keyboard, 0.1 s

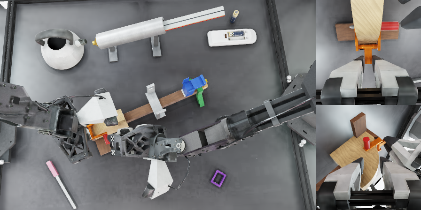R -104 695 104, -77 61 20, -64 -71 -28, 27. L -195 717 115, 3 100 2, 40 1 -92, 12. Camera 782, 0 97 26, 100 0 0

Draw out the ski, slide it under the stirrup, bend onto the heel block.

L> x2
